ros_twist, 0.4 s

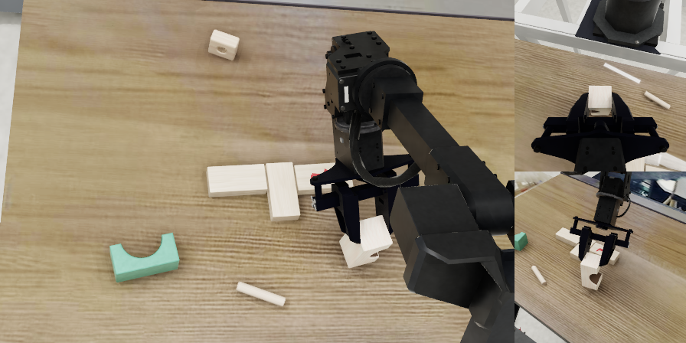R 232 -6 72, -68 -18 -71, -24 97 -2, 28. Camera -8 212 738, 39 -16 -90, -6 -99 15

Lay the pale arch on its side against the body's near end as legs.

twist: {linear: {x: 0.001, y: 0.021, z: 0.019}, angular: {x: -0.31, y: -0.43, z: -0.46}}
gripper: {position: 0.017}
